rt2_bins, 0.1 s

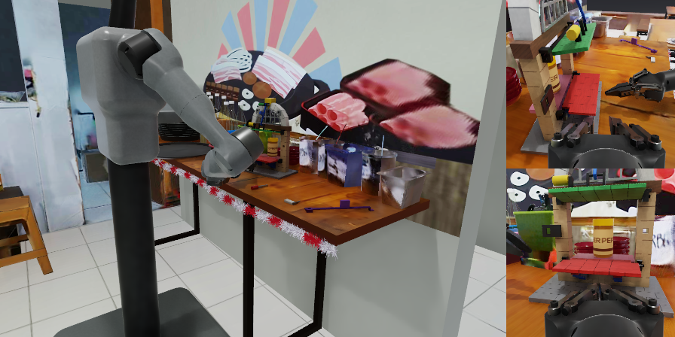R 523 15 56, 88 44 -15, 45 -89 1, 5. L 502 145 105, 27 -82 -50, -95 -31 0, 25. Camera -308 -1114 399, 57 78 -25, 81 -58 1

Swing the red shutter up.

0 132 130 128 128 128 128 243 128 128 128 128 128 128 184
